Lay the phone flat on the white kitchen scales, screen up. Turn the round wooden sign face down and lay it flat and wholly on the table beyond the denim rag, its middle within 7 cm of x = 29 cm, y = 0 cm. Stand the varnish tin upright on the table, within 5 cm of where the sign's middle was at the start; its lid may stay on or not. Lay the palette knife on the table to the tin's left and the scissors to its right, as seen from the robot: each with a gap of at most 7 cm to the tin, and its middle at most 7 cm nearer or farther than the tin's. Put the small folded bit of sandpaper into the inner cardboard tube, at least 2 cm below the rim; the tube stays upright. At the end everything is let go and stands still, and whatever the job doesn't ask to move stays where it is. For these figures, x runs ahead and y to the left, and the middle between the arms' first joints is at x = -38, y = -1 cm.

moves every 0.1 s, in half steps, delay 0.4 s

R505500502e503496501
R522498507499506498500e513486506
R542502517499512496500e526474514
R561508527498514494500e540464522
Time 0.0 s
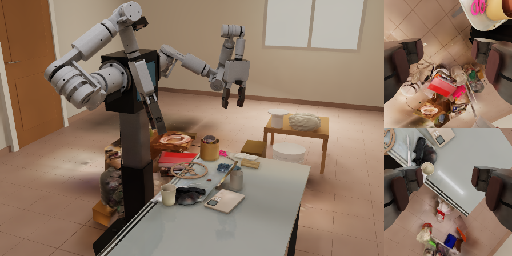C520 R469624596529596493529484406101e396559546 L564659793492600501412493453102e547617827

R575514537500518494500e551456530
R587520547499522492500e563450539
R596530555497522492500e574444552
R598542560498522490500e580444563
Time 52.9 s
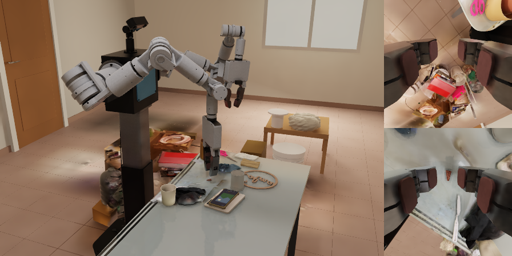C520 R526709669500600501530501405048e469550632 L564659793492600500412493452051e547608842

hold
hold
hold
hold
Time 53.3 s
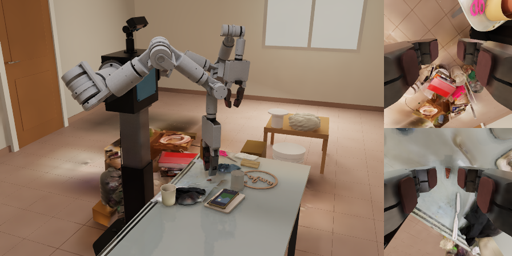C520 R525709669500600500530500405048e469550633 L564659793492600500412493452046e547608842

hold
hold
hold
hold
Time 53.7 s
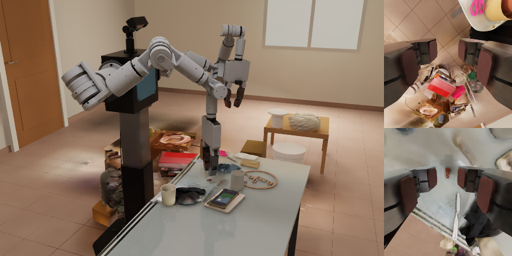C520 R525709669500600500530500405048e469550633 L564659793492600500412493452051e547608842

hold
hold
hold
hold
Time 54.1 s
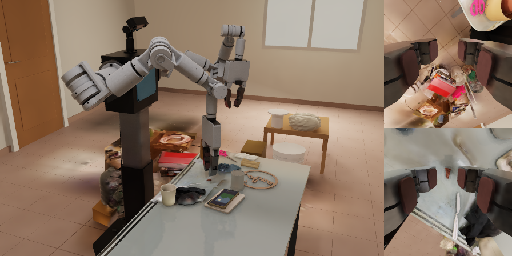C520 R525709669500600500530500405048e469550633 L564659793492600500412493452051e547608842

hold
hold
hold
hold
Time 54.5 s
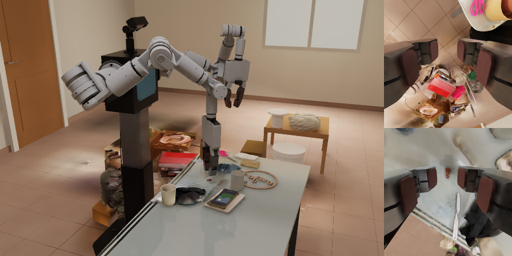C520 R525709669500600500530500405048e469550633 L564659793492600500412493452047e547608842

hold
hold
hold
hold
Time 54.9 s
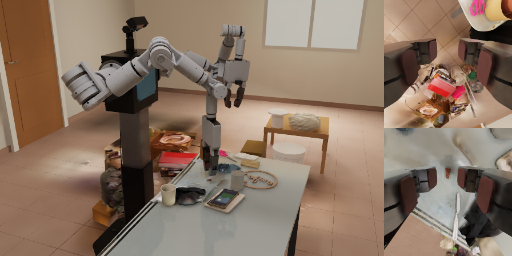C520 R525709669500600500530500405048e469550633 L564659793492600500412493452051e547608842

hold
hold
hold
hold
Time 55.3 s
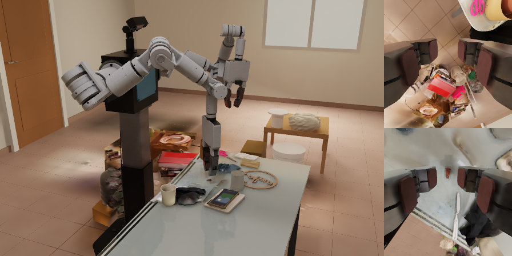C520 R525709669500600500530500405048e469550633 L564659793492600500412493452051e547608842

hold
hold
hold
hold
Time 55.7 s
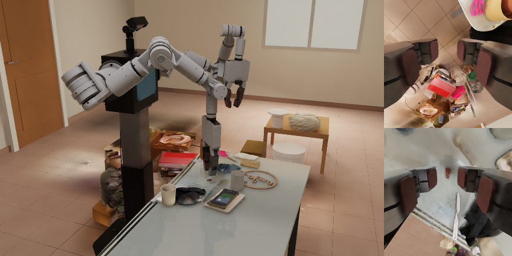C520 R525709669500600500530500405048e469550633 L564659793492600500412493452047e547608842

hold
hold
hold
hold
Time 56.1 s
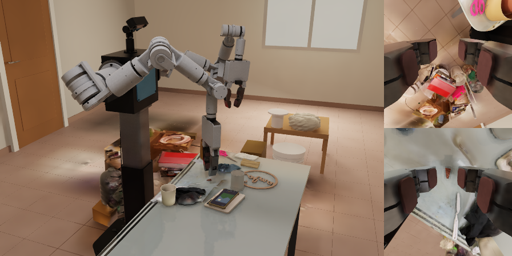C520 R525709669500600500530500405048e469550633 L564659793492600500412493452052e547608842

hold
hold
hold
hold
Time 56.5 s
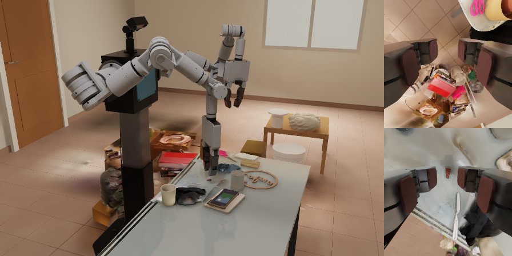C520 R525709669500600500530500405048e469550633 L564659793492600500412493452051e547608842

hold
hold
hold
hold
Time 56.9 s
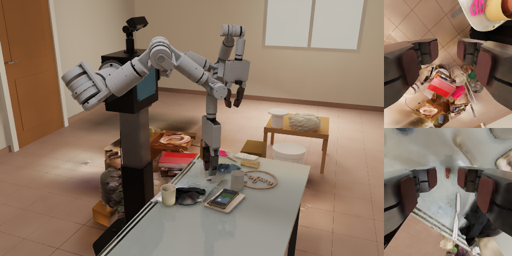C520 R525709669500600500530500405048e469550633 L564659793492600500412493452047e547608842

hold
hold
hold
hold
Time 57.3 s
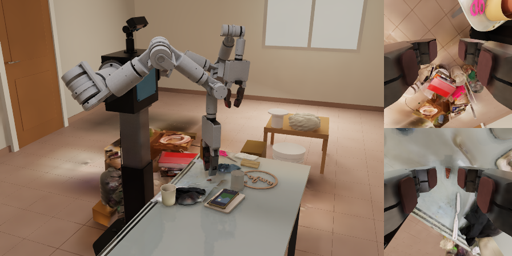C520 R525709669500600500530500405048e469550633 L564659793492600500412493452051e547608842

hold
hold
hold
hold
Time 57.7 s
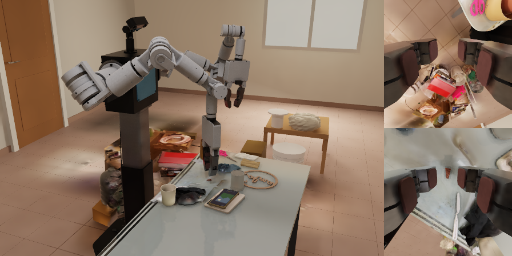C520 R525709669500600500530500405048e469550633 L564659793492600500412493452051e547608842

hold
hold
hold
hold
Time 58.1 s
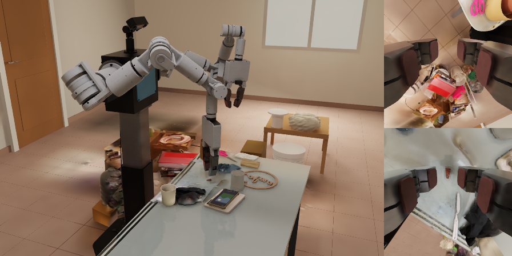C520 R525709669500600500530500405048e469550633 L564659793492600500412493452047e547608842

hold
hold
hold
hold
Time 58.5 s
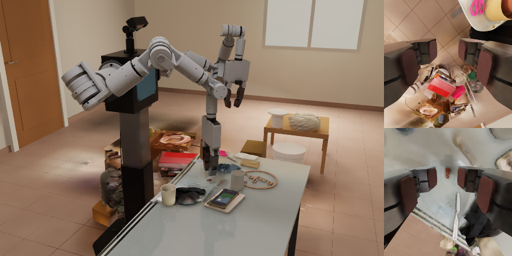C520 R525709669500600500530500405048e469550633 L564659793492600500412493452051e547608842

hold
hold
hold
hold
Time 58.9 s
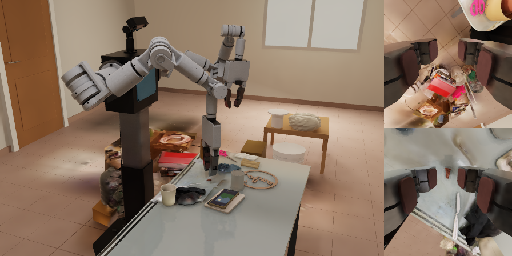C520 R525709669500600500530500405048e469550633 L564659793492600500412493452051e547608842

hold
hold
hold
hold
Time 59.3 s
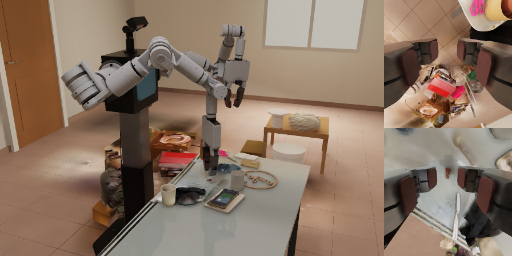C520 R525709669500600500530500405048e469550633 L564659793492600500412493452047e547608842

hold
hold
hold
hold
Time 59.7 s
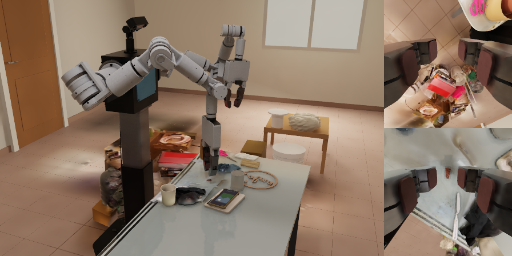C520 R525709669500600500530500405048e469550633 L564659793492600500412493452051e547608842

hold
hold
hold
hold
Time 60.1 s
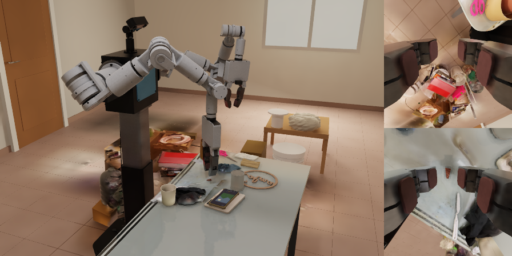C520 R525709669500600500530500405048e469550633 L564659793492600500412493452051e547608842

hold
hold
hold
hold
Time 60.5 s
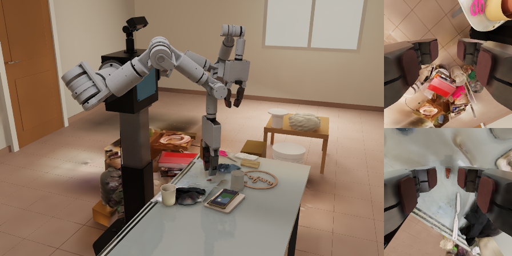C520 R525709669500600500530500405048e469550633 L564659793492600500412493452047e547608842

hold
hold
hold
hold
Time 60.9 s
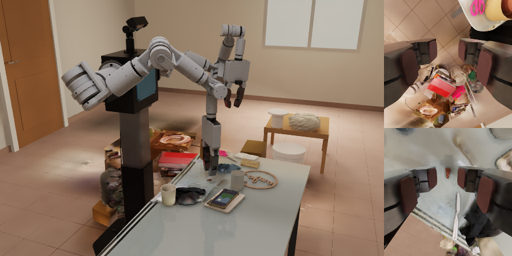C520 R525709669500600500530500405048e469550633 L564659793492600500412493452051e547608842

hold
hold
hold
hold
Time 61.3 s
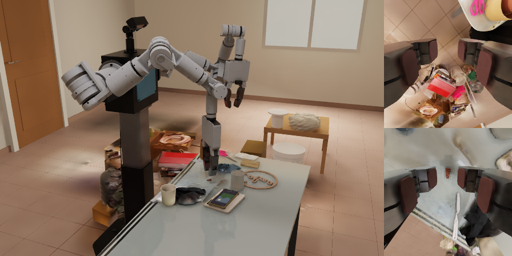C520 R525709669500600500530500405048e469550633 L564659793492600500412493452051e547608842

hold
hold
hold
hold
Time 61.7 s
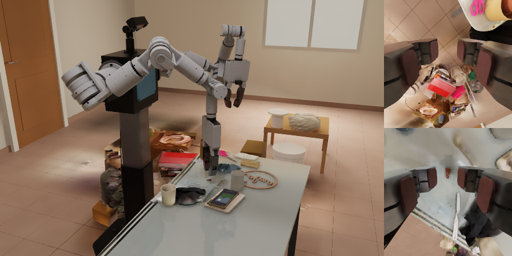C520 R525709669500600500530500405048e469550633 L564659793492600500412493452047e547608842

hold
hold
R500508500 L500500500500502500511
R498514501 L500500500500500500512
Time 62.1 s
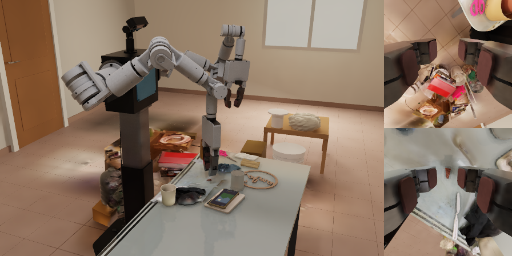C520 R525709669500600500530500405048e469550633 L564659793492600500412493452051e547608842

R496516499
R497514499e507512485
R499512498e508514480
R498512501500502500500
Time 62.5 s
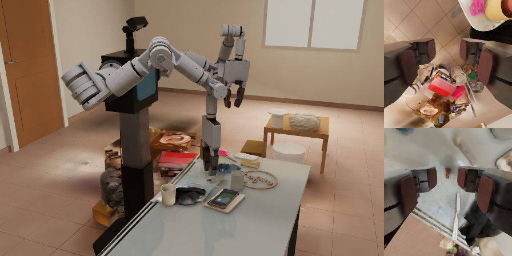C520 R525710669500600500530500405048e469550633 L564659793492600500412493453056e547608842

R498510501
R498510501
R498508501
R500506500e505510485
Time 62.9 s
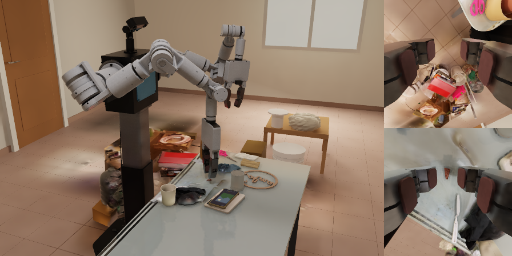C520 R525713669500600499530499404048e470553631 L564659793492600500412493452059e547608842

R500506500e505510483
R499508503
R498506501
R500504500
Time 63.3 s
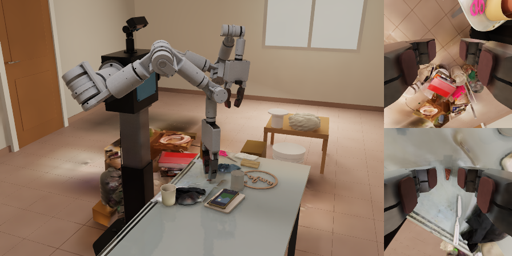C520 R525714669500600499529499404048e471554631 L564659793492600500412493452057e547608842

R500506500
R500506500
R497504499
R499504498e502506489
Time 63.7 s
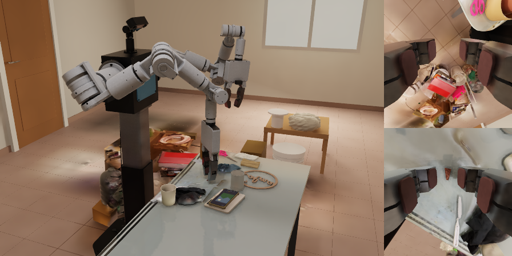C520 R524716669500600499529499404048e472555630 L564659793492600500412493452055e547608842

R500504500e504508488
R499506503
R498506501
R500506500
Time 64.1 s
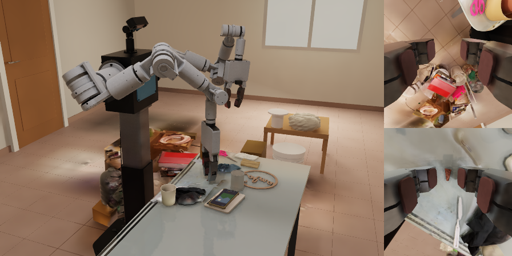C520 R524717669500600499529499404048e472556629 L564659793492600500412493452059e547608842

R500504500
hold
hold
hold
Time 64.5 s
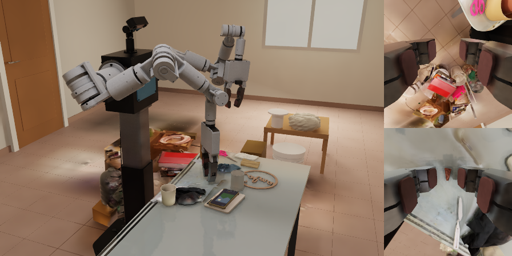C520 R524718669500600499529499404048e472557628 L564659793492600500412493452057e547608842

hold
hold
hold
hold
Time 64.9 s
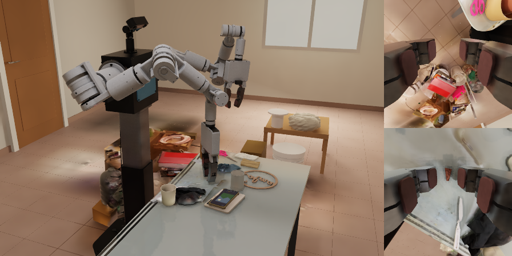C520 R524718669500600499529499404048e472558628 L564659793492600500412493452055e547608842

hold
R500500500500500500495
R500502500500500500495
R500502500500500500495
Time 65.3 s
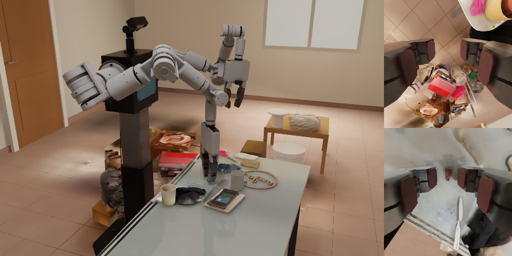C520 R524718669500600499529499404048e472558628 L564659793492600500412493452059e547608842

R500500500500500500495
R500500500500500500495
R500500500500500500495
R500500500500500500496
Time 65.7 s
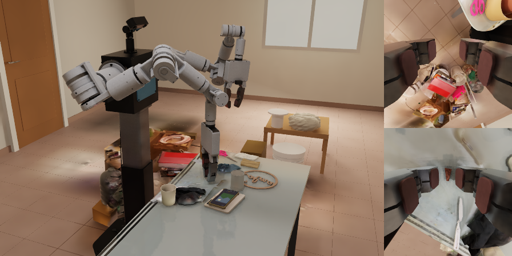C520 R524718669500600499529499404037e473558628 L564659793492600500412493452057e547608842

R500500500502500499495
hold
hold
hold
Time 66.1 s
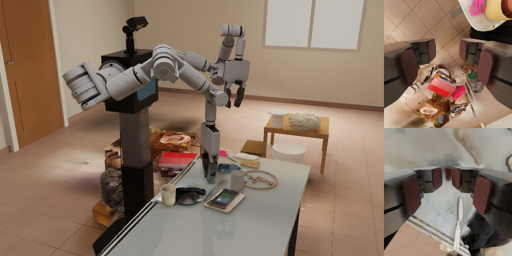C520 R524718669500600499529499404025e473558628 L564659793492600500412493452055e547608842

hold
hold
hold
hold
